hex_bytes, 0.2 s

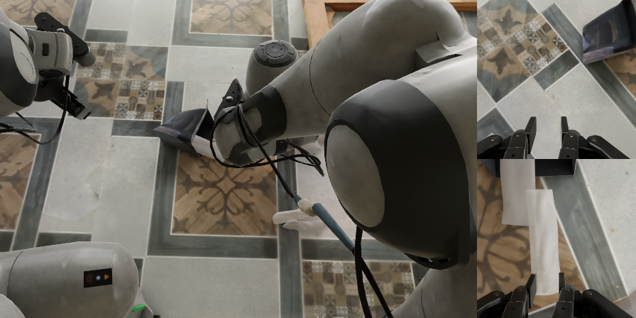R 76 827 404, 0 100 -1, 40 1 92, 30. L -303 660 409, 13 98 16, 76 0 -65, 33. Camera 862, 3 91 42, 100 -3 0

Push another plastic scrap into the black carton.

961816807800800800FF5800800800800800800A44
